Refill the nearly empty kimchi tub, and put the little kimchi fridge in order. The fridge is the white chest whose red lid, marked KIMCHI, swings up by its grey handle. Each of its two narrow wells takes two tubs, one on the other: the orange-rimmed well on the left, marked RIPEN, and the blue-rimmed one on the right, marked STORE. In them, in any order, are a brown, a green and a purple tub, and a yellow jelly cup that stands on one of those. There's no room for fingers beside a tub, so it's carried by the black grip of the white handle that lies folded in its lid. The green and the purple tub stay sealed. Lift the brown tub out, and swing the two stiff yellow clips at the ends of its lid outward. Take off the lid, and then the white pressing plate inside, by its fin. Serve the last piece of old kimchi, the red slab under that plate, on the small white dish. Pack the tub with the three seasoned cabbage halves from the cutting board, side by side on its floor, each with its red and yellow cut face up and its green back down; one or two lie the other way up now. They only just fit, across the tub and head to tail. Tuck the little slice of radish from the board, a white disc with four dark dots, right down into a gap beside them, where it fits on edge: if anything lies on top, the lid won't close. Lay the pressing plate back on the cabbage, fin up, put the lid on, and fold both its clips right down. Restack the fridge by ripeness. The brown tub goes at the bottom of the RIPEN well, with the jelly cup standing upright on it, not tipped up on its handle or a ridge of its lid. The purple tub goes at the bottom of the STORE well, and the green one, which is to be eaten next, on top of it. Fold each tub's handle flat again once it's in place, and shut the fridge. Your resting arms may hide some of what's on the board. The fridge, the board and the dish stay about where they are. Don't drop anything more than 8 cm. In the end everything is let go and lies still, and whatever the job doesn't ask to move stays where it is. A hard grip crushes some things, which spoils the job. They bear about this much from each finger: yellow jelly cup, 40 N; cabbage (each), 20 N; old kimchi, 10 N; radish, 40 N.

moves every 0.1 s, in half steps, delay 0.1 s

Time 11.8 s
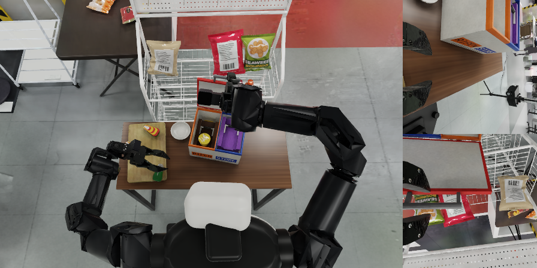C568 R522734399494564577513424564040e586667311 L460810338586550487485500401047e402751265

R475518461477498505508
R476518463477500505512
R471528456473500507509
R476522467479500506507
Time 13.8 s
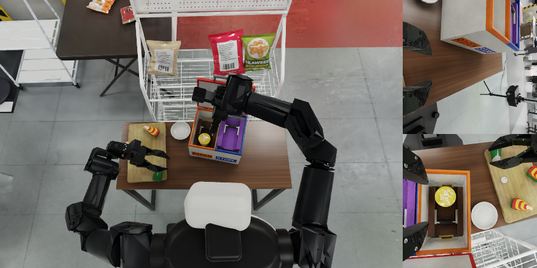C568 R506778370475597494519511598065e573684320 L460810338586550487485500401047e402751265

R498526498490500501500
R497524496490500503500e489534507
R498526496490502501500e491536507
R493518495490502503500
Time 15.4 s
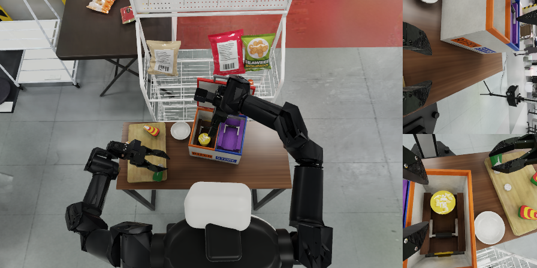C568 R505789368471593479519527594065e568696323 L460810338586550487485500401047e402751265

hold
hold
hold
hold
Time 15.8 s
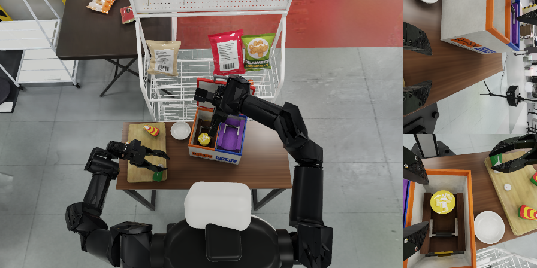C568 R505789368471593479518527595065e568697323 L460810338586550487485500401047e402751265

hold
R490526497
R481550494
R483540492
R487534494
R488534499
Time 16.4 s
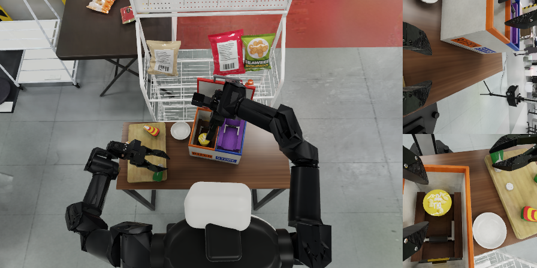C568 R502796367471593479518527594065e565701323 L460810338586550487485500401047e402751265

R489532495
R490526497e490532499
R492522497e494532499
R487520490
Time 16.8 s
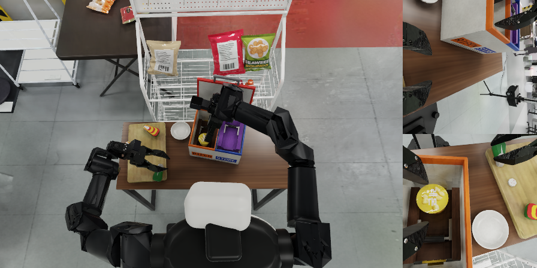C568 R500802367472594479518526595065e564705323 L460810338586550487485500401047e402751265

R494514497
R496512500
R494512499
R494514497
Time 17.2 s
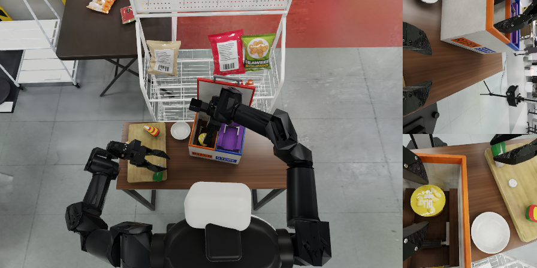C568 R499805365471593479519527594065e563708322 L460810338586550487485500401047e402751265

R494514497
R496510500
R496504502498500500494e496514498
R498500502500500500494e496512498
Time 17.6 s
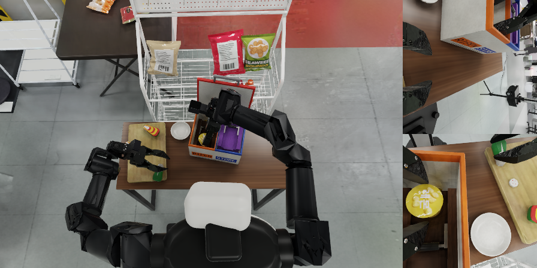C568 R499807365472593478518527594065e563710322 L460810338586550487485500401047e402751265

R494500497500502502487
R498500500500500500487
R500500502500500500487
R502500502500500500487
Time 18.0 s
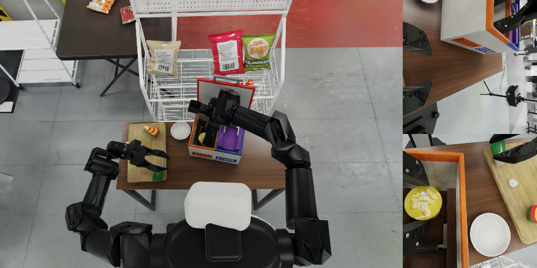C568 R498807365471593478518528594057e562711322 L460810338586550487485500401047e402751265

R502500500500500500494
R502500500500500500494
R500500500500500500494
R500500500500500500504
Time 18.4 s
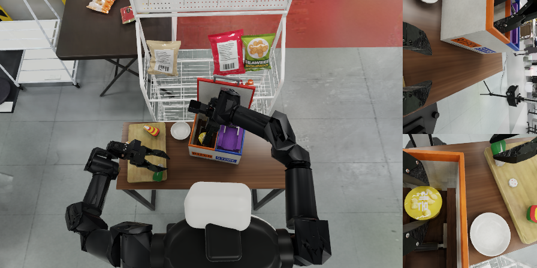C568 R498807365471593478518528594057e563711322 L460810338586550487485500401047e402751265

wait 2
R500480500
R502460502
R497442506
R497438508
R498422514
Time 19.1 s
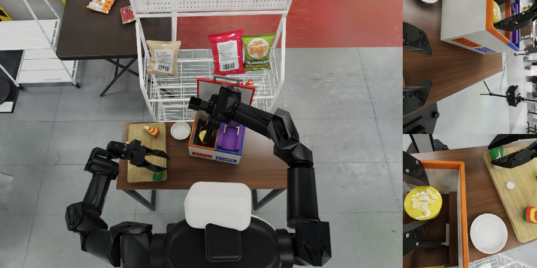C568 R499800365472593478519528594057e564706322 L460810338586550487485500401047e402751265

R499406522
R503402527
R505408525e498464498
R521440513e518480498
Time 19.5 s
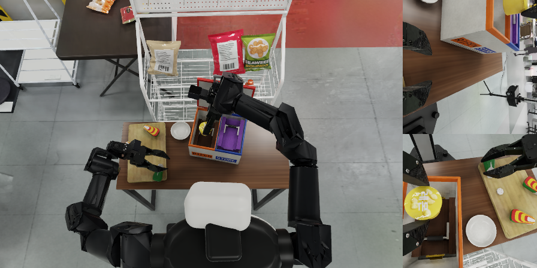C568 R500782369472593478518528594057e565698323 L460810338586550487485500401047e402751265

R525468497
R550488486
R561492481
R567494480
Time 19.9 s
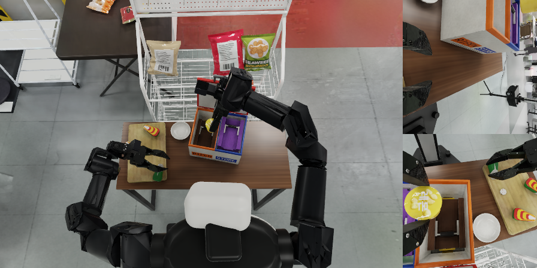C568 R508776368471593478519528594057e573695322 L460810338586550487485500401047e402751265

R542494483
R544494483
R557496479
R571498480
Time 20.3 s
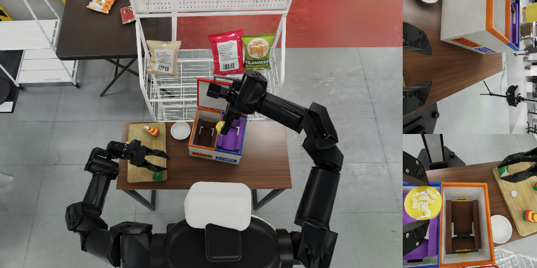C568 R519776365471593478519528594057e585694320 L460810338586550487485500401047e402751265

R546498483e546506485
R546498485e544508483
R553498478
R567498478
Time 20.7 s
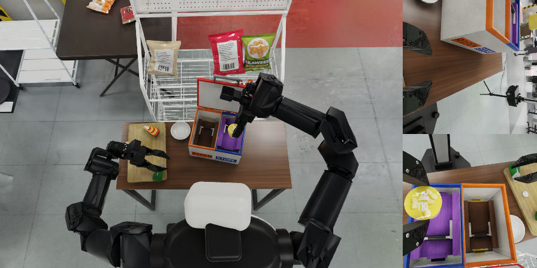C568 R531776362471593478519528594057e597694316 L460810338586550487485500401047e402751265

R546498483
R546498483
R557498479
R569500480
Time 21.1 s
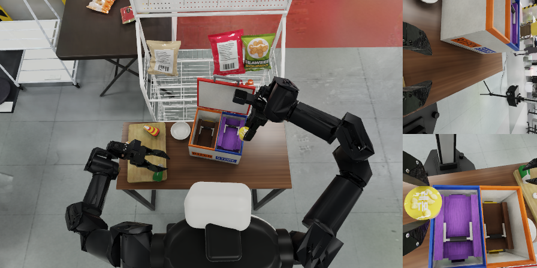C568 R543776358471593478519528594057e607693311 L460810338586550487485500401047e402751265

R546500485
R544510485
R553520480
R565528478
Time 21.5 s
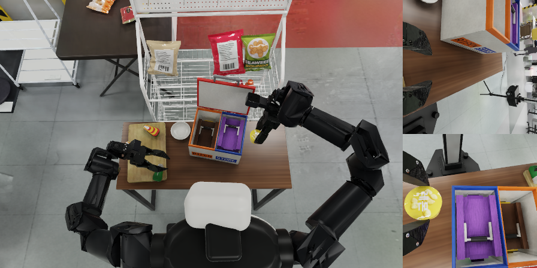C568 R554777355471593479518527594057e615693305 L460810338586550487485500401047e402751265

R542518483
R534530486
R536548486e520532482
R544560483e523536479
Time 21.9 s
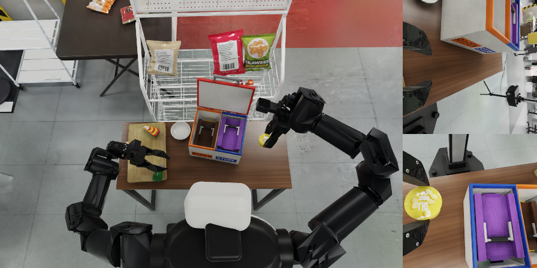C568 R564783353472594479518527595057e621696299 L460810338586550487485500401047e402751265

R524540485
R524540489
R533554490
R542564485
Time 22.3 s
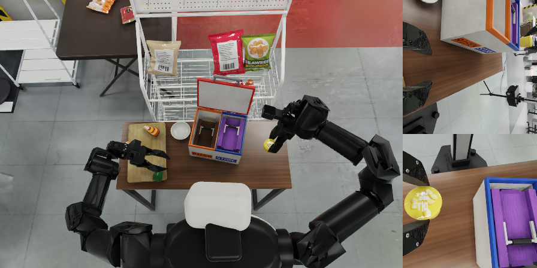C568 R570792350471593479518527595057e625701296 L460810338586550487485500401047e402751265

R530544487
R528544487
R533554490
R542564485
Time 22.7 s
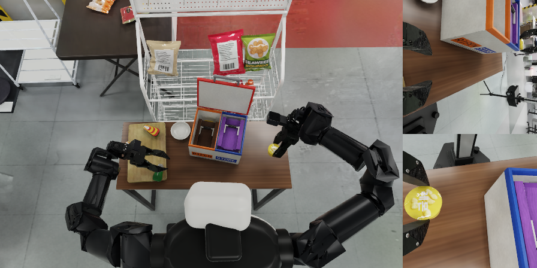C568 R577803348471593479518527595057e626705293 L460810338586550487485500401047e402751265

R530544487
R521538490
R517538496
R519540492
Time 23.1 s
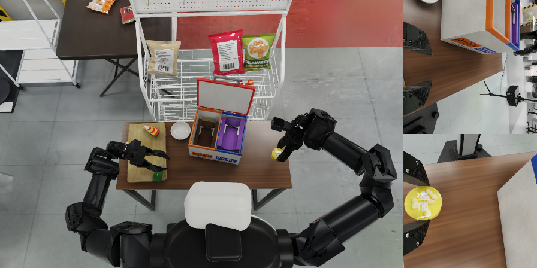C568 R583812347471593479518527594057e627708292 L460810338586550487485500401047e402751265

R513532493
R506526497
R502522498e496518502
R500518498e496518500
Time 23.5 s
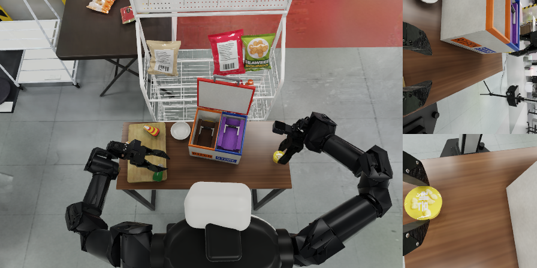C568 R585818346471593478518528594057e627711292 L460810338586550487485500401047e402751265

R496514500
R498512500
R498512502
R498512502
